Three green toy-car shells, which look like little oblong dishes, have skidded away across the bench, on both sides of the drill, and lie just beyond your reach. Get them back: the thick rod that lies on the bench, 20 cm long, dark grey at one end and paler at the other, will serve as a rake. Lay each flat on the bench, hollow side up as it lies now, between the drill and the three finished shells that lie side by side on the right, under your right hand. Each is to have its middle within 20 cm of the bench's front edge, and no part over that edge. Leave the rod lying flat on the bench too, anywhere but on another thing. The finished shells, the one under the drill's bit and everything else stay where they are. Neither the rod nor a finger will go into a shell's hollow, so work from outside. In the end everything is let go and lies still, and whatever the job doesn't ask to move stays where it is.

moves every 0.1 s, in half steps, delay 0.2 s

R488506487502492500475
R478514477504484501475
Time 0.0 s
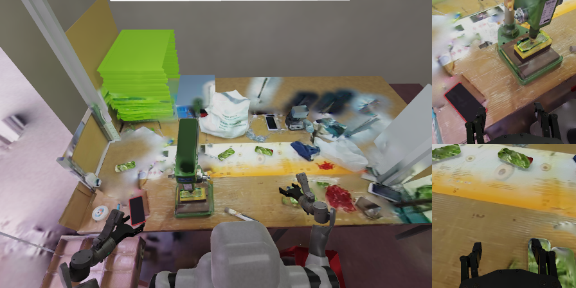C551 R600759383476559577596500530073e600750258 L415729327533559574592499460073e424719212

R457530451507470504484
R440542431509458504500
R433558417509452506500
R429560414511450508500
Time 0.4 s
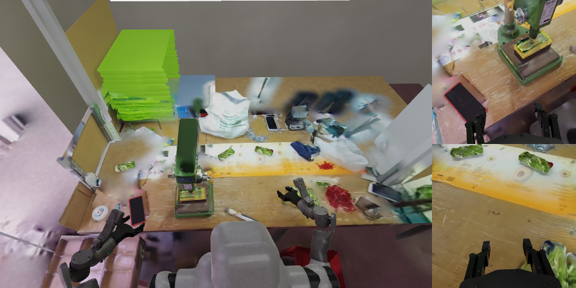C551 R592762377462554575589499546048e601749252 L415729327533559574592499460073e424719212

R428564412510452512500
R426562412511452516500
R427560414511454518500e536476481
R431560417508456520500e546478495
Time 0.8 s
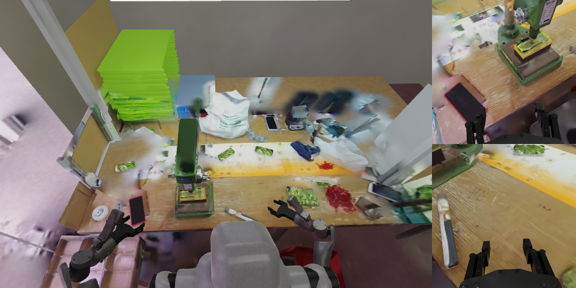C551 R576772359433543560566498575048e602746242 L415729327533559574592499460073e424719212

R450550435504468513500
R465534458502480511500
R483512482503490507500e521492506
R496504497e522490502
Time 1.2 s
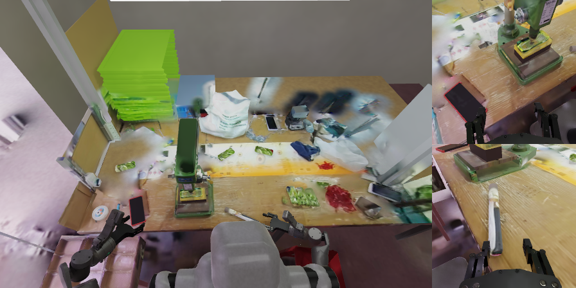C551 R563782345414530542544500590048e607743241 L415729327533559574592499460073e424719212

R502504498
hold
hold
hold
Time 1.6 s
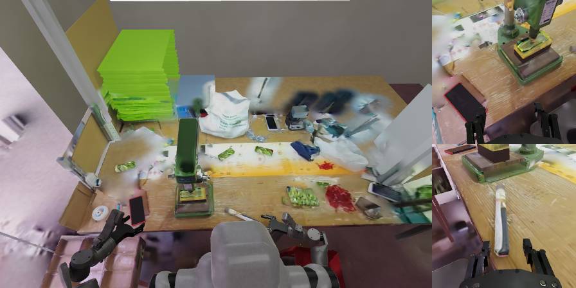C551 R562783343413528540541500591048e610742241 L415729327533559574592499460073e424719212

hold
R498500500
R495500497
R491500496e528482493
R487502495e534476493
R490504490498500498500
R489504494
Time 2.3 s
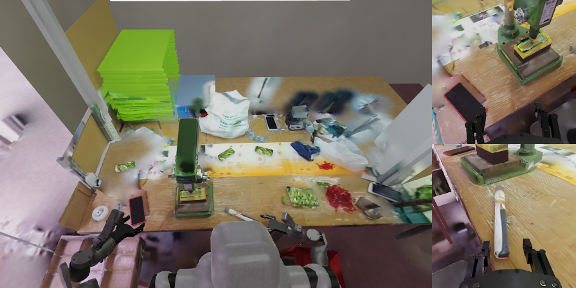C551 R561783344413527541542500591048e612741241 L415729327533559574592499460073e424719212

R488506498
R487506502e517492505
R489506504e521490508
R492510500
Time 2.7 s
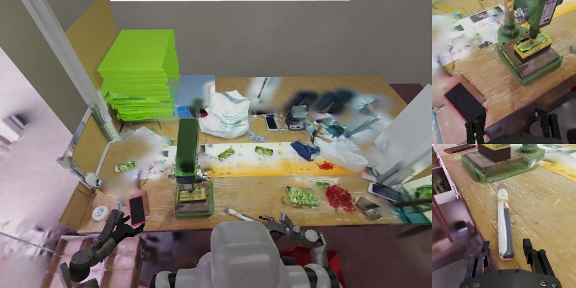C551 R559783343413528541543500590048e614739241 L415729327533559574592499460073e424719212

R489508502
R493506503
R493506503
R491508504
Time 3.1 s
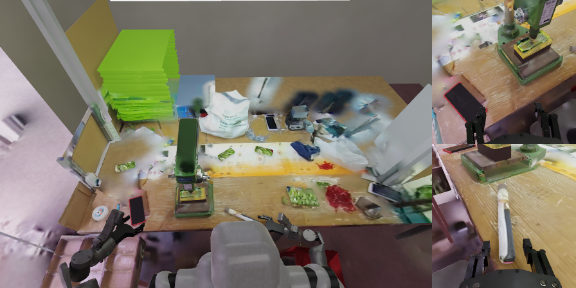C551 R557785343413528541542500591048e616738242 L415729327533559574592499460073e424719212

R489508504e507500507
R493506503e509496506
R494506501
R493508503
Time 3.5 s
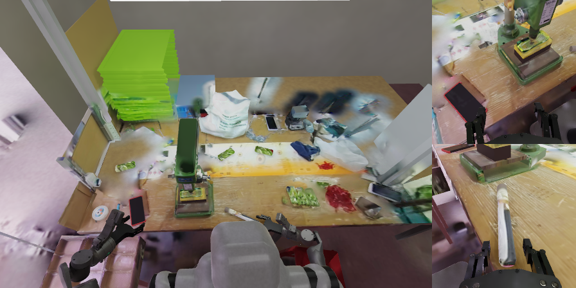C551 R556786344413528541542500591048e616739243 L415729327533559574592499460073e424719212

R491508504
R493506503
R496506501
R496510501
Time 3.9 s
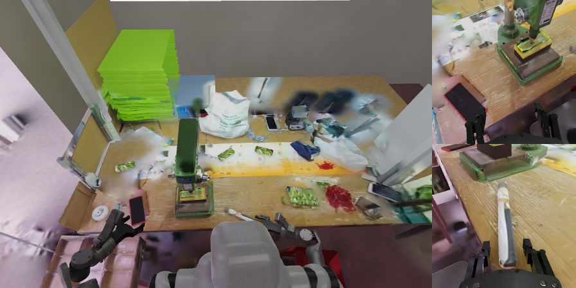C551 R554787345413528541542500591048e616739244 L415729327533559574592499460073e424719212

R496512501
R498514502
R498514502
R498512500
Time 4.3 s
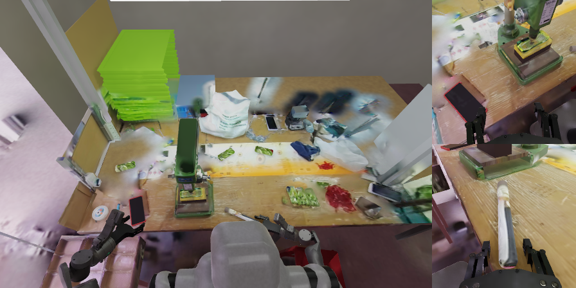C551 R554789345413528541542500591048e615740245 L415729327533559574592499460073e424719212

R500500500
R500500500500500500500
hold
hold
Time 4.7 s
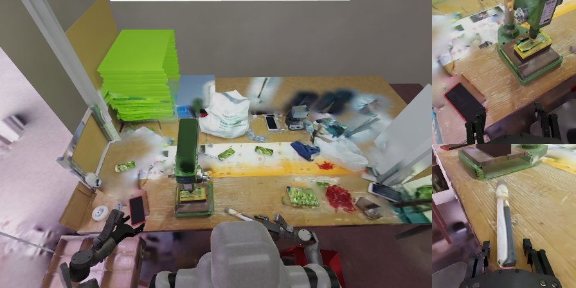C551 R554790345413528541542499591048e615740245 L415729327533559574592499460073e424719212

hold
hold
R500500500500500500460
R500500500500500500460
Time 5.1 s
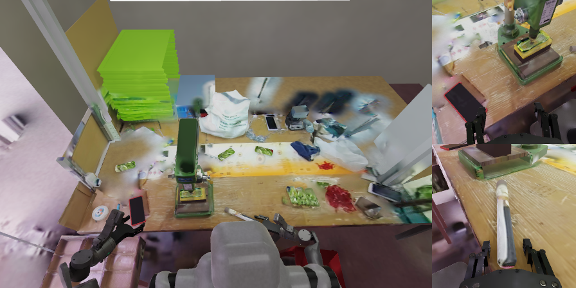C551 R554790345413527541542499591048e615740245 L415729327533559574592499460073e424719212

R500500500500500500463
R500500500500500500477
R500498498500500500477
R500498498500500500477
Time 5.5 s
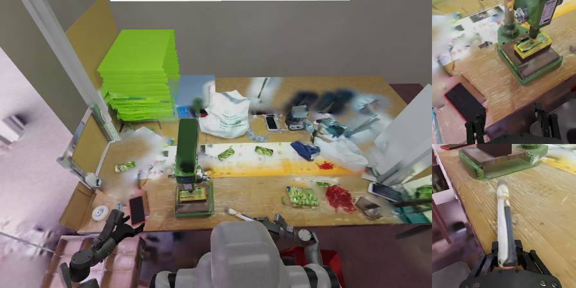C551 R554790345413527541542499591023e615740245 L415729327533559574592499460073e424719212

R500488498
R500476498
R500454500
R500440502
R500450502
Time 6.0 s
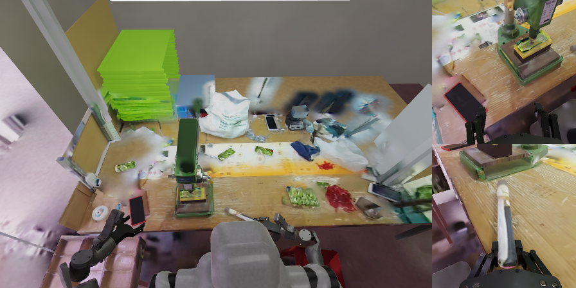C551 R554787345413528541542500591023e616739244 L415729327533559574592499460073e424719212

R498464500
R498480500
R500488500
R500494500
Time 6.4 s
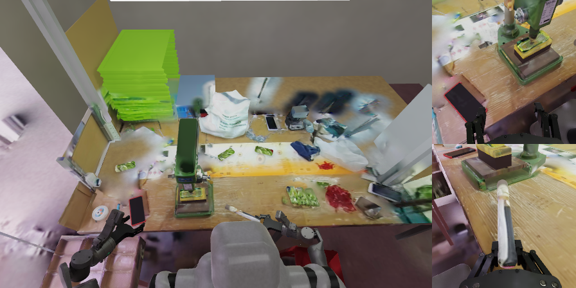C551 R554780345413528541542500591023e618737242 L415729327533559574592499460073e424719212

R498494500
R498494500
R498494502
R500496502
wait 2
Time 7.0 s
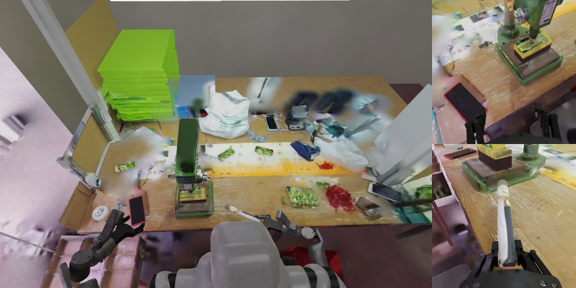C551 R554779345413528541542499591023e618737242 L415729327533559574592499460073e424719212

hold
R504496519496508499490
R511494537494514499490
R522486574490528500490
R530484606484540499490
R534476625482544498490
R533472629482546498490
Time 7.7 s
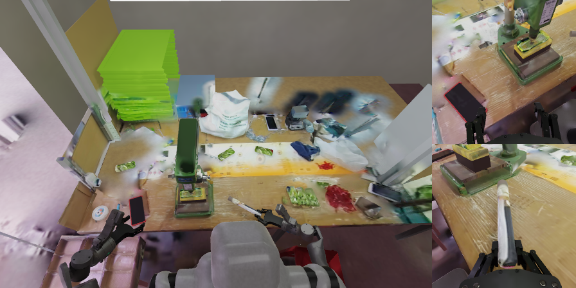C551 R558778356421533552556506583023e616739244 L415729327533559574592499460073e424719212

R534470633484548497490
R530470635486548497490
R528468634487546495490
R526468634487546493490
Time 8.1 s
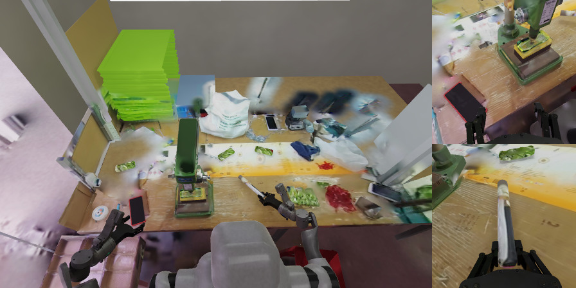C551 R566775382444544570581514556023e609746256 L415729327533559574592499460073e424719212

R528466636487544491490e413520627
R523464637485544493490
R522460635485544493490
R520458633485540491490
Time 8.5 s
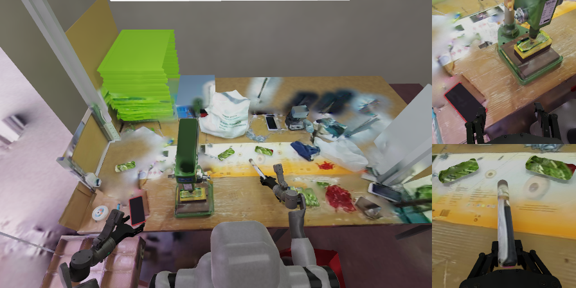C551 R574771409474556579596512524023e595750278 L415729327533559574592499460073e424719212

R518462622485536491490
R514464611485532493490
R510470594485524493490e462412609
R507472579487520493490e479408594
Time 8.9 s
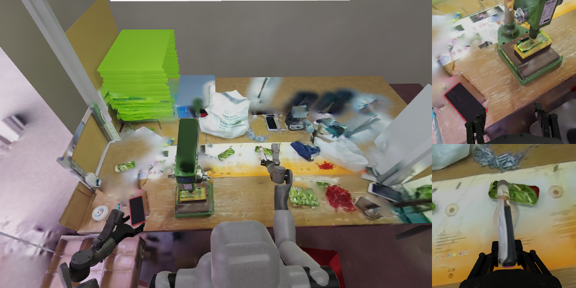C551 R581765434502566575600505493023e578741306 L415729327533559574592499460073e424719212

R507480555491514494490
R497484534494506499490
R497494516
R497496505
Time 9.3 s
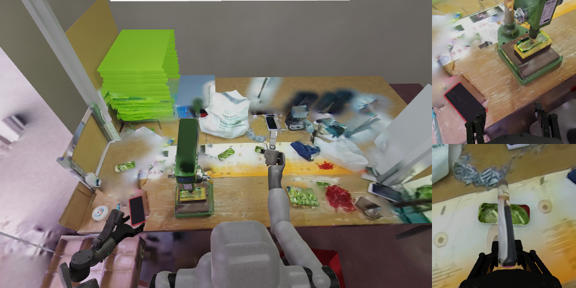C551 R583761447514572568598500480023e573726322 L415729327533559574592499460073e424719212

hold
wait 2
R496510499502500498490
R498520500
R497536495502500498490
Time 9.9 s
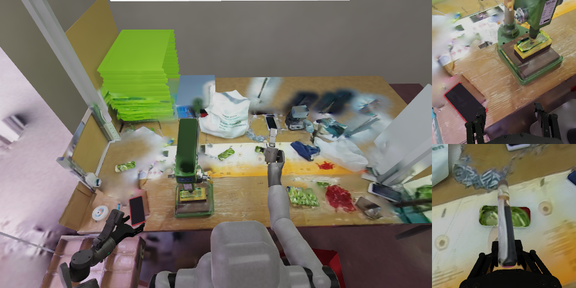C551 R583761449514572568598500479023e573724324 L415729327533559574592499460073e424719212

R497544495504500499490
R499542475502496498490
R502532458498492498490e531550457
R511520433498488498490e547564438
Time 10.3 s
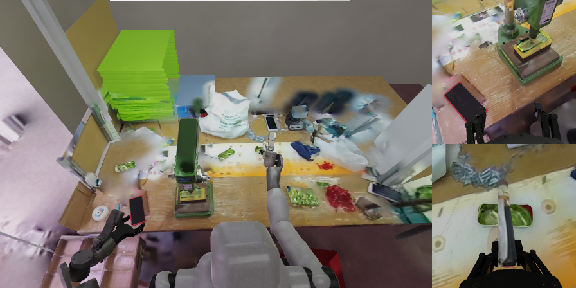C551 R582767448514570570598501479023e573728321 L415729327533559574592499460073e424719212

R519512414499486496490
R515514405498484498490
R513516405498484498490
R515514403498484498490
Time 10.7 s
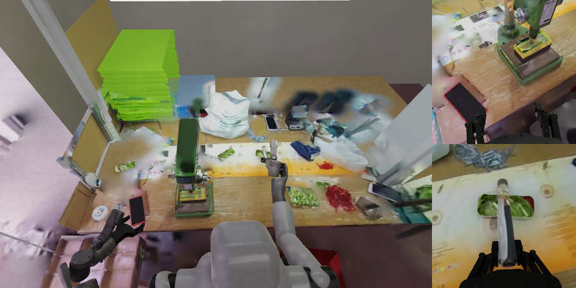C551 R583769434508570571599500488023e580739309 L415729327533559574592499460073e424719212

R513514403498484500490
R513514403498484500490
R516514401496484497490
R516512401496484497490e571504412
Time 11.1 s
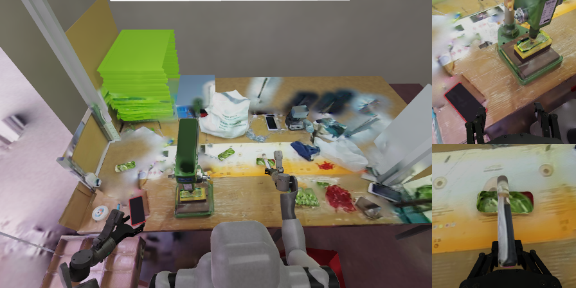C551 R585770416500570571600500500023e591747292 L415729327533559574592499460073e424719212

R515512403496484499490e573496413
R518512402496484497490
R517510404496484497490
R515510403495484497490
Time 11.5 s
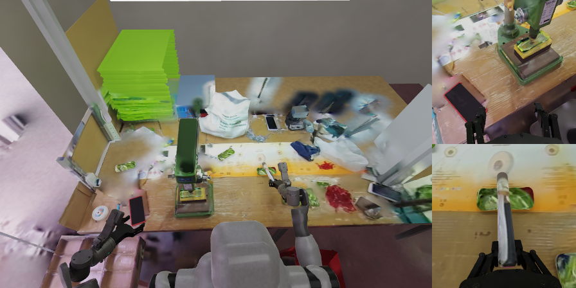C551 R587771397491571570599501512023e604748275 L415729327533559574592499460073e424719212

R515510403495484497490
R514508401495484497490
R514508401493484496490e566436413
R514508401491484496490e566424417
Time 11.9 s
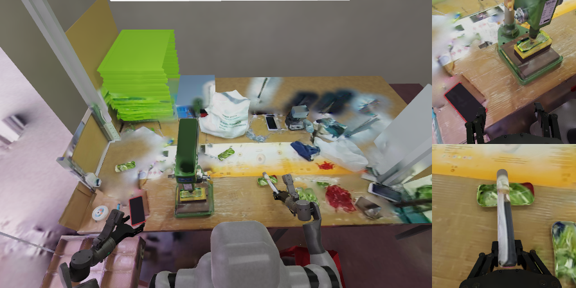C551 R589772378483572567597500524023e615742257 L415729327533559574592499460073e424719212

R518508402491482494490
R513506405495484497490
R512502411496486497490
R508494430506490501490
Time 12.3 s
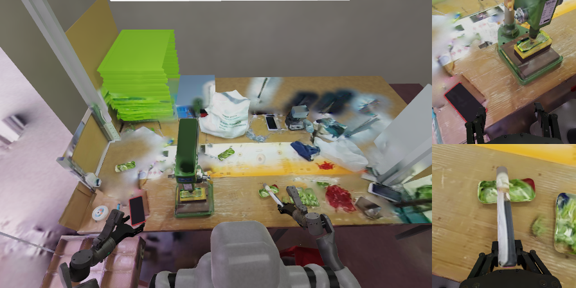C551 R591771360476575562593500535023e626729241 L415729327533559574592499460073e424719212

R506486450513494505490
R505490466511500506490
R504492478507502504490
R502496490
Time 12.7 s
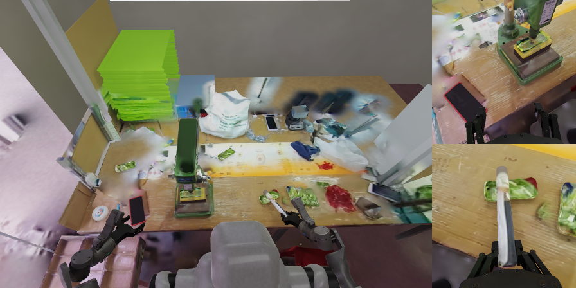C551 R592769348471570565591500541023e626718226 L415729327533559574592499460073e424719212

R501500496
hold
hold
R493498513
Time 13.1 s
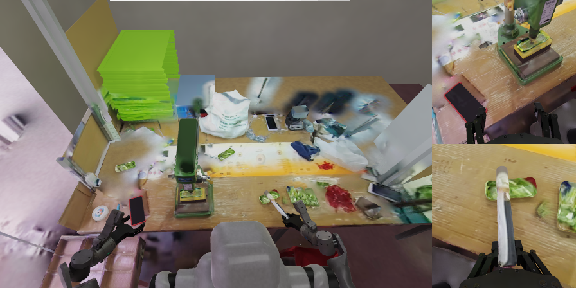C551 R592768346470568567591500541023e624717223 L415729327533559574592499460073e424719212

R484496527
R468494557499500504490
R456492579499502504490
R446486595499502504490
R441484600
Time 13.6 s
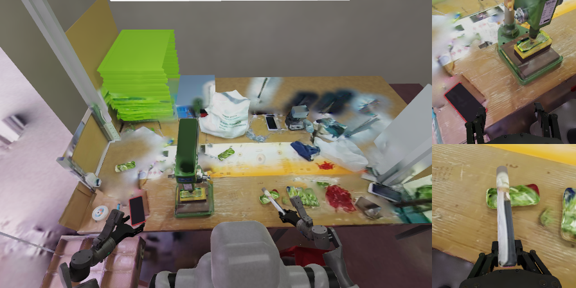C551 R588768353471569566592501540023e625723231 L415729327533559574592499460073e424719212

R442482605502500502490
R440484604
R434484607500500502490e469538635
R431486609e462526637
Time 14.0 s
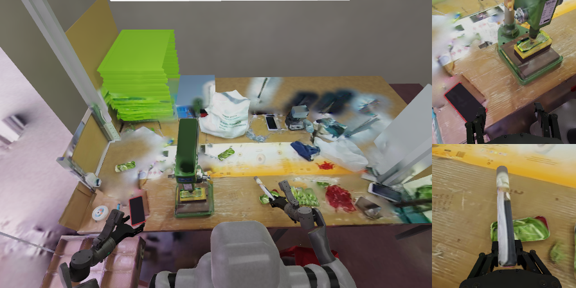C551 R578767372471569566592503538023e623736254 L415729327533559574592499460073e424719212

R428484614498498500490
R424486615
R423484617498498500490
R422488613495498497490
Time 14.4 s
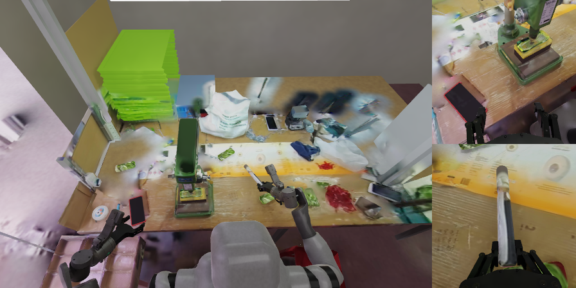C551 R564766394470571564592504538023e614741281 L415729327533559574592499460073e424719212

R423490611495498495490
R419488608495498493490
R423488597493498493490e439430610
R427486589491496492490e441418602
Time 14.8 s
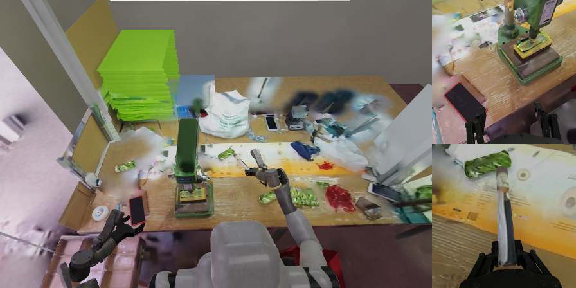C551 R549765416471574561592503539023e600737305 L415729327533559574592499460073e424719212

R445488579492498490490
R448488567493498493490
R457492553493498493490
R464492546493498493490
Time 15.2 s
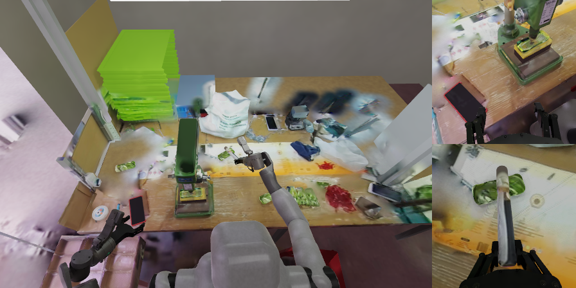C551 R534764433474579556591502541023e587722324 L415729327533559574592499460073e424719212

R475492534495498495490
R485492524
R498498512
hold
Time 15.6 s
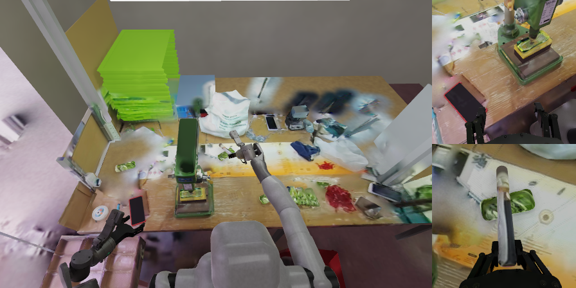C551 R527763440475582552591501542023e576710332 L415729327533559574592499460073e424719212

Re505490503
Re505490503
R511498504
R506500501
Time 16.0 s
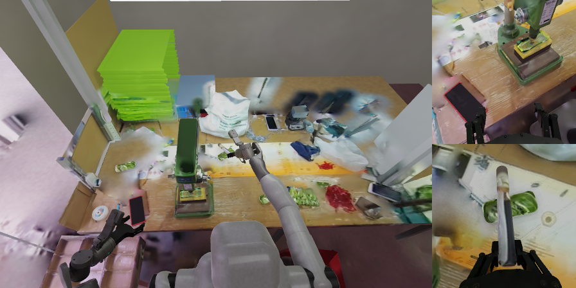C551 R526763441475582552590501543023e574707333 L415729327533559574592499460073e424719212

hold
hold
hold
hold
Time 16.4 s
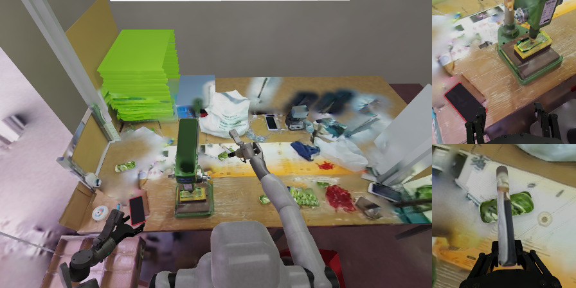C551 R527763441476582552591500542023e575707333 L415729327533559574592499460073e424719212

hold
hold
hold
hold
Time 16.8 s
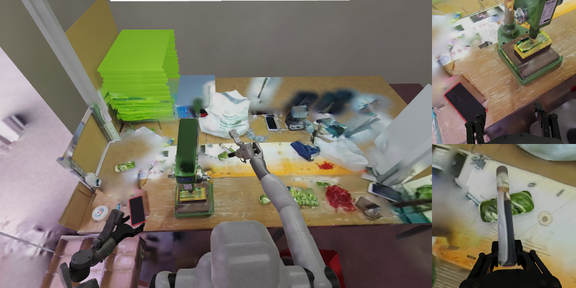C551 R527763441476582552591500542023e575707333 L415729327533559574592499460073e424719212

R502508502
R502516502502502500490
R504534501502502500490
R501546496502500502490
R508544479500498500490
R515536466
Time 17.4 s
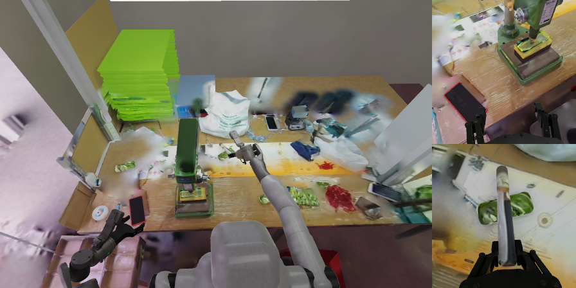C551 R527766442475581554591500542023e576709332 L415729327533559574592499460073e424719212

R521522445496494499490
R525512425494492499490e578546467
R531510416495492497490e583542462
R533510415495490495490
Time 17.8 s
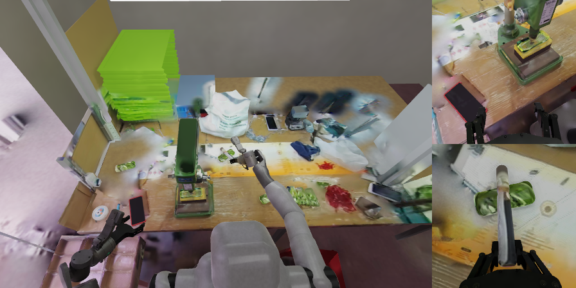C551 R530771434474581553590500544023e584717328 L415729327533559574592499460073e424719212

R531510415495490497490
R531508415494490499490
R531508415494490499490
R533508415495492497490
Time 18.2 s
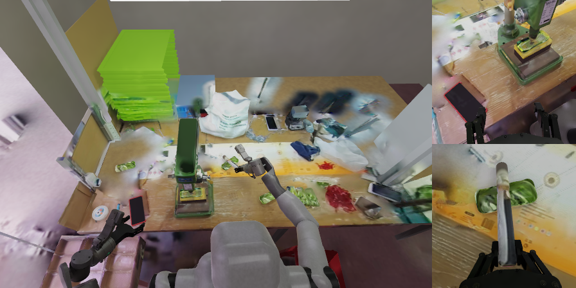C551 R537771418473583549587499550023e599724319 L415729327533559574592499460073e424719212

R535508417495492495490
R535508415495490495490
R535508415495490495490
R535510415495490495490
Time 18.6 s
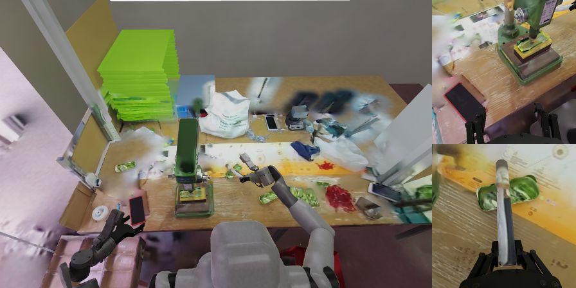C551 R543771401471585544584500555023e613724311 L415729327533559574592499460073e424719212

R533510415495490495490
R532508413495490495490e562466457
R533506415495492495490e560456457
R535506417495492495490
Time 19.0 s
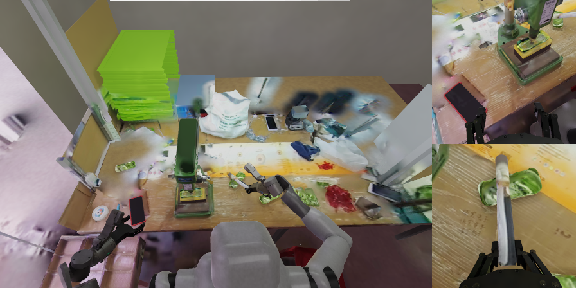C551 R549771385470587540580500561023e625720302 L415729327533559574592499460073e424719212

R533506417495490497490
R532506413495490497490
R535506417495492495490e546440454
R533506415495492495490e542434453
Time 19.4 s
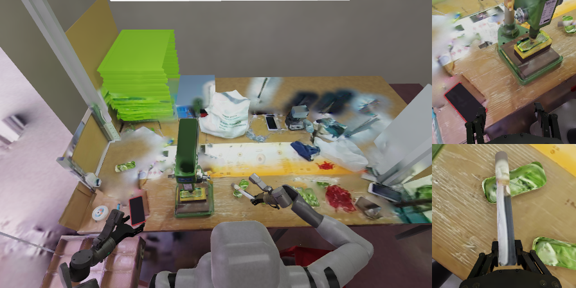C551 R555771368469588536576500566023e636711292 L415729327533559574592499460073e424719212

R534502421497492495490
R529498426500492500490
R522490443507494507490
R517484456510496510490
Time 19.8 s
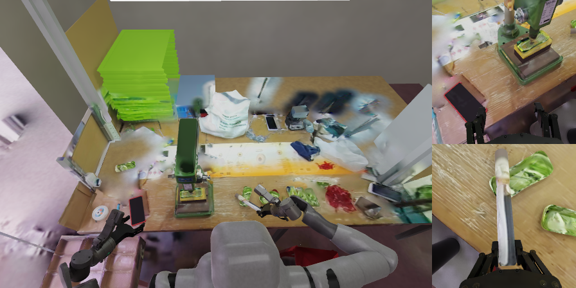C551 R561771352469589532572500570023e644699282 L415729327533559574592499460073e424719212

R514488472509500508490
R508494481505500505490
R504500491
R503502496
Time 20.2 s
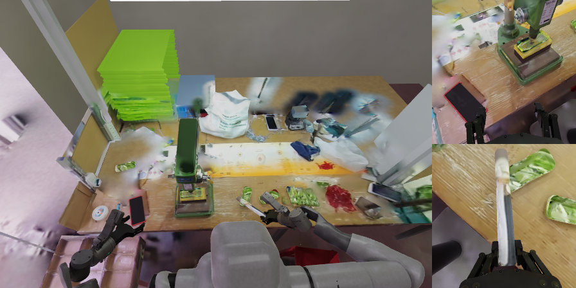C551 R564768345462585538570500571023e648687272 L415729327533559574592499460073e424719212

hold
hold
hold
R500500502504496503490 L517510505504506499484
R497500504507494504490 L534520513508510500484
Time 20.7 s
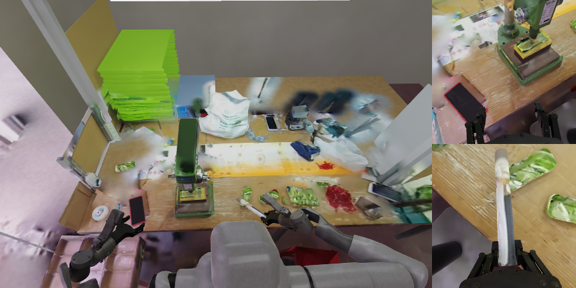C551 R564768344461584538570500571023e648685271 L415729327533559574592499460073e425719212

R493504505513488507490 L573542525517522497489e519502487
R487504505518480510490 L603556535523532496500e516502489
R489506506522476511490 L622570533521538496500
R489508506525474509490 L627568536523542496500
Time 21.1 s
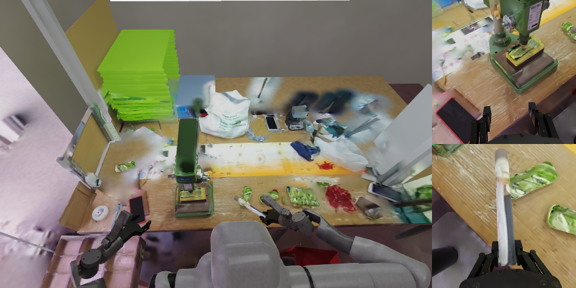C551 R562767346454579542564496577023e649683270 L425734332541551575586504450057e427721211

R489512506523470509490 L631564537523546496500
R486512507523470509490 L630562534522550500500e450514555
R484512511525470507490 L633558531522552504500e441516572
R482514509525470507490 L633556527521552506500
